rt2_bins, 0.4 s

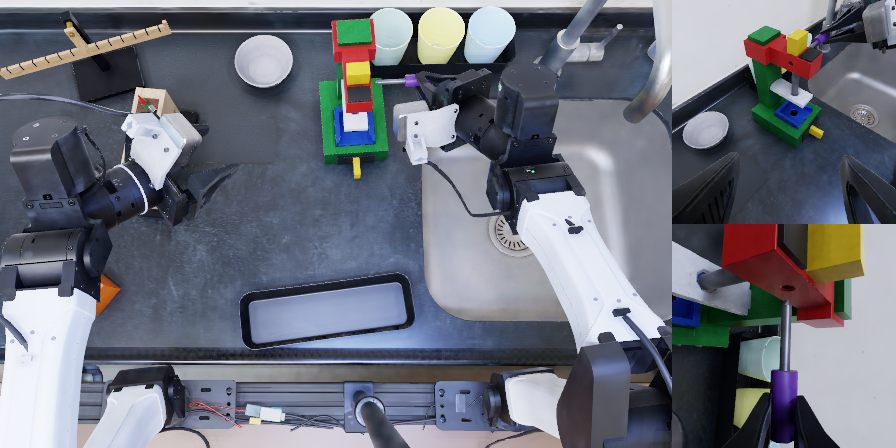R 433 -118 193, 73 52 -44, 50 4 87, 14. L 305 147 261, 57 -71 -41, -78 -63 0, 59. Camera 60 0 885, 24 0 -97, 1 -100 0

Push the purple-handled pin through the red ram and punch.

0 128 129 128 128 128 128 255 128 128 128 128 128 128 95
